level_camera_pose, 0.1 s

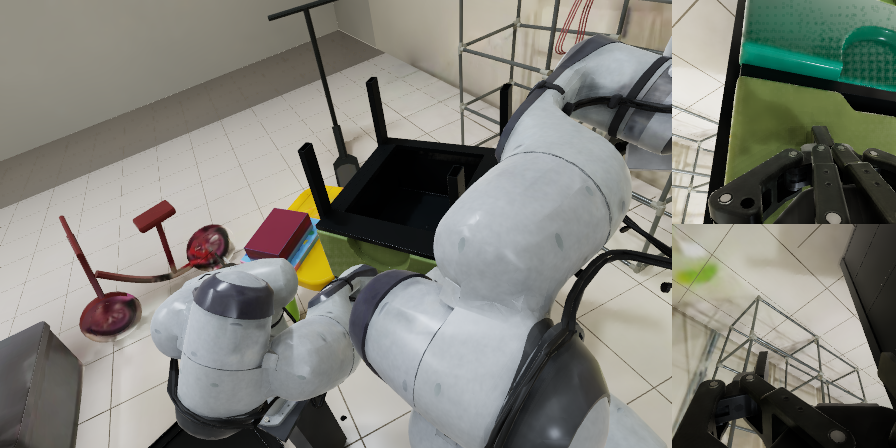R 436 500 588, 19 90 39, -91 2 41, 88. L 34 907 674, 14 77 62, -97 -3 26, 0. Camera 1455, -16 65 74, 97 23 0
R609625397519590539409502541088 L508727419514577562403497526000

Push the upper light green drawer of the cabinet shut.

R608624396519588543408500540088 L513727417517580558404500529000
